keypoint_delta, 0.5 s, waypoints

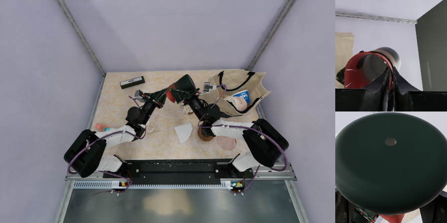R 23 547 438, -56 -41 72, 30 71 64, 87. L -30 546 433, 50 -30 81, -39 -92 -10, 5. Camera 854, -3 87 50, 100 3 0

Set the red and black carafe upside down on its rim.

R499502500497500499502507503 L499499500502502499499492499
